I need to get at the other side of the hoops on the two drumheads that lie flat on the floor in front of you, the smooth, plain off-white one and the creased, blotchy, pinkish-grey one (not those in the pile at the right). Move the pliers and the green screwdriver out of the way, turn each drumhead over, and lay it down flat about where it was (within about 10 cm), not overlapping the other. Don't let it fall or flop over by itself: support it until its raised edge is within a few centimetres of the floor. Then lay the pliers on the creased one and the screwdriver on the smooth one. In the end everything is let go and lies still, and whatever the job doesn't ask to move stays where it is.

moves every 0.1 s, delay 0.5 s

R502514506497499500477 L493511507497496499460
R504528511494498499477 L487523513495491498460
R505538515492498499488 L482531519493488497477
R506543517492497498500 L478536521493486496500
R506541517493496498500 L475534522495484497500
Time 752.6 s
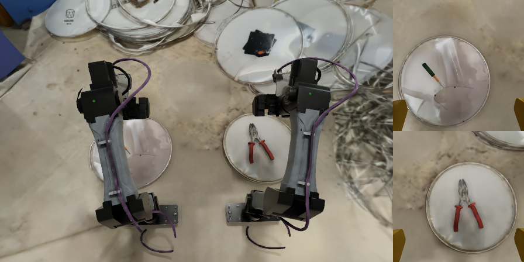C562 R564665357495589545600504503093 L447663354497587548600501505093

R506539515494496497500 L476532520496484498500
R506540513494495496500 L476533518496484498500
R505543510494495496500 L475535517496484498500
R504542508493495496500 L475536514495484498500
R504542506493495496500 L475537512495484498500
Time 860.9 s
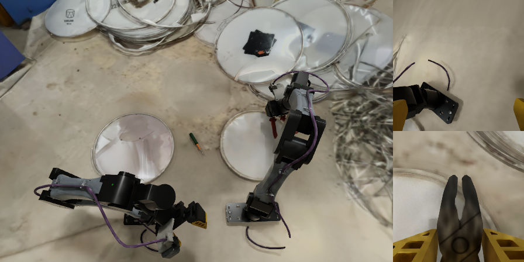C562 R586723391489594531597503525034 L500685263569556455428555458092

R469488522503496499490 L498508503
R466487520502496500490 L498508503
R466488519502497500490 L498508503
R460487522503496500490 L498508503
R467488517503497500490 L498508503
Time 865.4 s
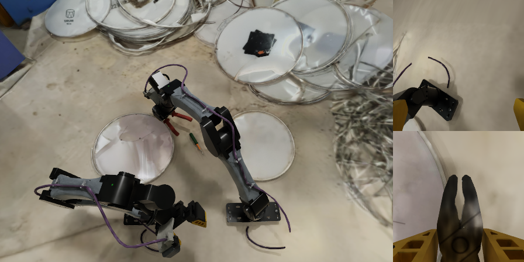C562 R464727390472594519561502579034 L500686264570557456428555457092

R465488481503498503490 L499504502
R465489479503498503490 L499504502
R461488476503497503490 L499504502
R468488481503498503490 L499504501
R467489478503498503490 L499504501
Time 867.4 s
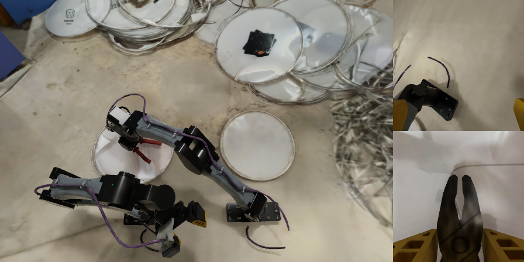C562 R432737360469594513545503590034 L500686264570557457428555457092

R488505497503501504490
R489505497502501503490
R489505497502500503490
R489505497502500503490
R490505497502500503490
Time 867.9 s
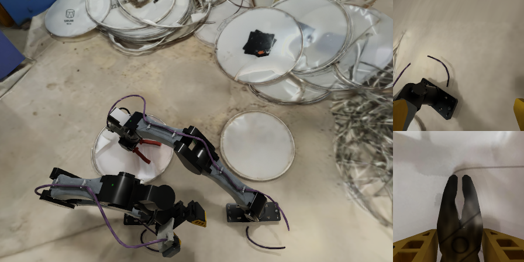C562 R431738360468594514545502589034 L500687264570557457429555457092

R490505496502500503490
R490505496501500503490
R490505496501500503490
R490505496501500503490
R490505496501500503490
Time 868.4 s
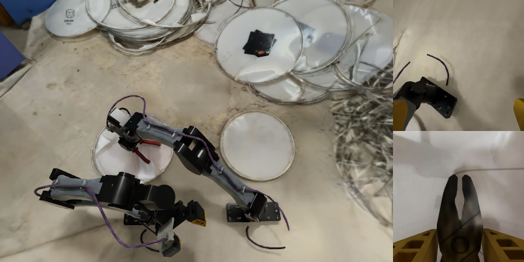C562 R431738360467593515545502589034 L500687264570558458429555456093

R494502498501500503507
R497499499501500503500
R497498499501500503514
R496498498
R496496497501500502510
R497495497
R498493497501500501512
R498491497501500501511
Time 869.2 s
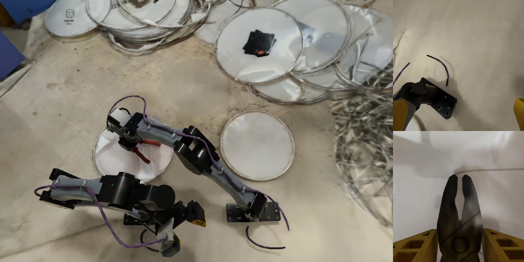C562 R431738360466593515545502589038 L500687264570558457428555457093

R500477499501501500505
R503462500
R515457505499505499500
R527458510498508498500
R538462513497510497500
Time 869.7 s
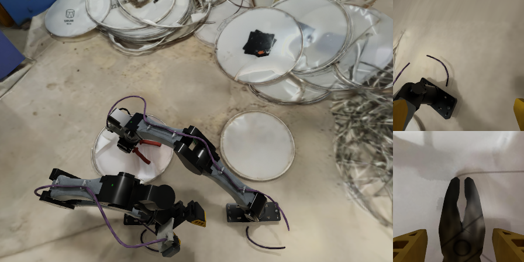C562 R430738360465593515545502590056 L500687264570558457428555457093

R543463514497512497491
R545467510497513497491
R547474505496513496500
R532480501498509497500
R532481500498509497500
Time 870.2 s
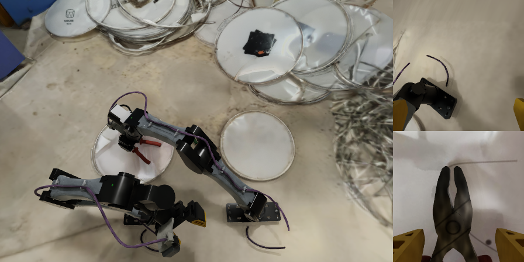C562 R435734362470594513547503588058 L500687264570558457428555457093

R536481500497510496500
R544479501497512496500
R549477502497514496500
R550477500497514495500
R549479497497514495500
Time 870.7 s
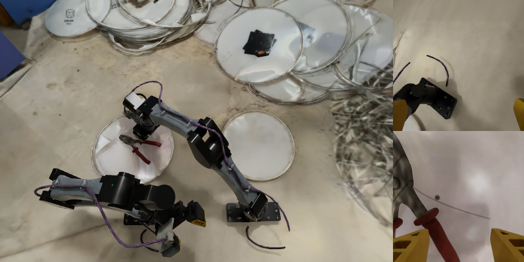C562 R450729368477597512559504581050 L500687264570558457428555457093

R533482495498510496500
R535483492497510496500
R538483491497511496500
R547483488496512494500
R547481489496513495500
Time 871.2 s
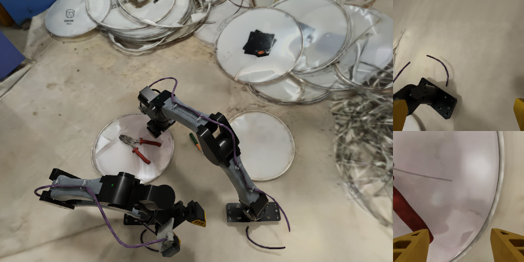C562 R467727370485598508569505572050 L500687264570558457428555457093

R541482489497512495500
R535484487497510495500
R527486488498508496500
R523486488498507496500
R521486489499506497500
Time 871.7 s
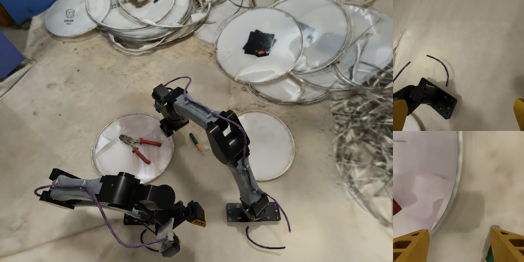C562 R481727369491600503578505563050 L500687264570558457428555457093

R519486490499505497500
R518486490500505497500
R517486491500505497500
R514486491500504497500
R514486492500504497500
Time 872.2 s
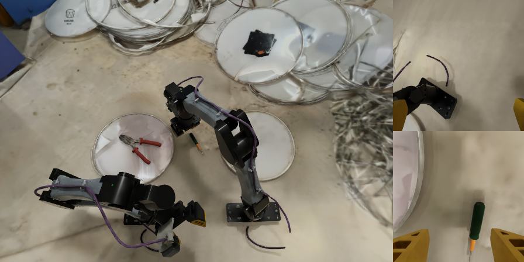C562 R492726368495600500584504555050 L500687264570558457428555457093

R515487491500504497500
R514487491500504497500
R512486492500504498500
R509486493500503498500
R508487493500503498500
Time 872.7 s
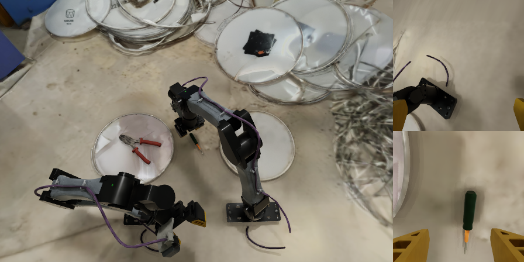C562 R495725366497600498585504552050 L500687264570558457428555457093

R507487493501502498500
R507487493501502498500
R507487493501502498500
R507487493501502498500
R507487493501502498500
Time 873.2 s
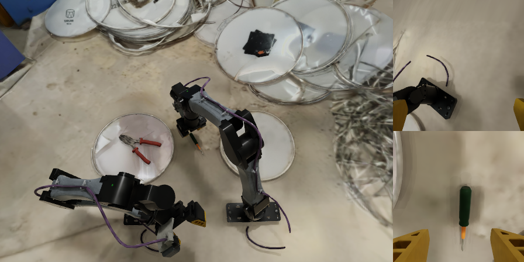C562 R497725366498600497586503551050 L500687264570558457428555457093

R507487494501502498500
R505489495
R503493496
R503498496
R502498497
R502498497
R502498497
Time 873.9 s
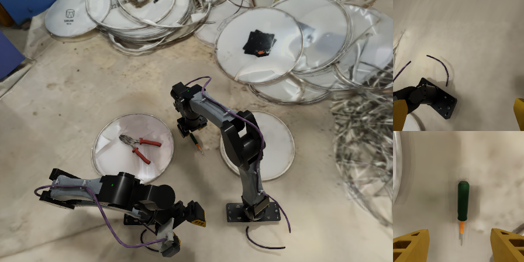C562 R499722365498600499587502550050 L500687264570558457428555457093

R501498497
R501498497
R501498497
R502498498
R501498498
R501498498
R501498498
R501498498
R500498498
R500498498
R504511498500502500500
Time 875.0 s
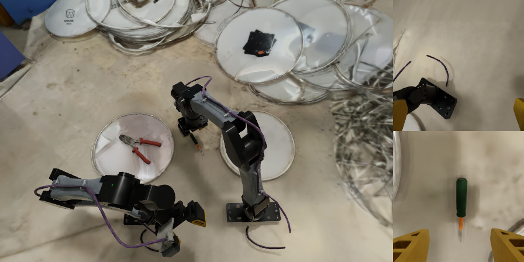C562 R499722365499600498587502549050 L500687264570558457428555457093

R507524497
R505532499
R500530507503502502500
R495519513505502503500
R494519513504501503500
R495522510503501502500
R497523507
R497524506
R497524506
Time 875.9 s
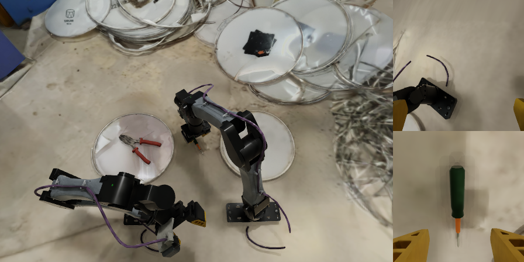C562 R502730361501600495588501548050 L500687264570558457428555457093

R497524505
R498524504
R498523504
R498520504
R498520504
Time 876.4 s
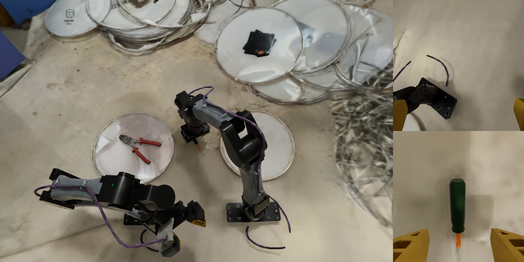C562 R501733363499600498588502548050 L500687264570558457428555457093

R498519504
R498519503
R499517502
R499516502
R499515502
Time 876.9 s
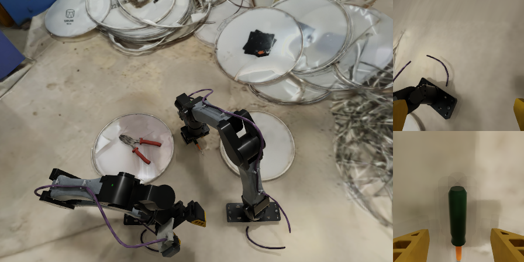C562 R501737363499600499588502548050 L500687264570558457428555457093

R499514502
R499514502
R499514502
R499514502
R499514502
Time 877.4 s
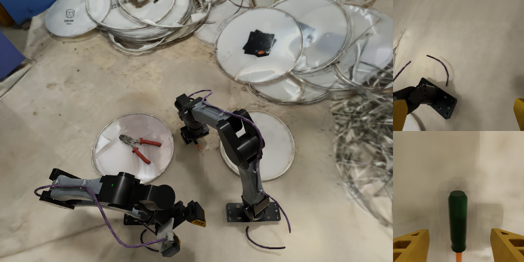C562 R501738364499600499588502547050 L500687264570558457428555457093

R499514502
R499512502
R499507501
R499504501
R500504501
R500503501
R500504501500500500460
R500504501500500500460
R500504500500500500470
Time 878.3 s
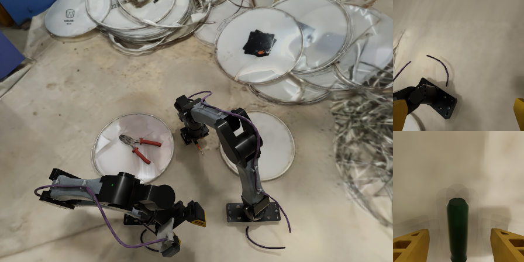C562 R501741364499600498588502547050 L500687264570558457428555457093

R500503499499500500485
R500504499499500500486
R500503499499500500486
R500503499
R500503499
R500503499
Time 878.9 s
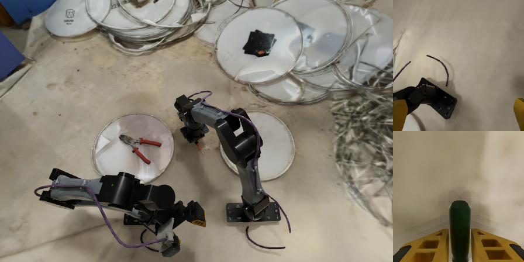C562 R501741364499600499588501547015 L500687264570558457428555457093

R500504499
R500503499
R500503499
R500503499
R500503499
R500488500
R501473500
R515460504
R528447510501500501490
R540451511
R544457510503498502490
R542466508504496502490
R542476502502494501490
R543481497501494500490
R544482497501494500490
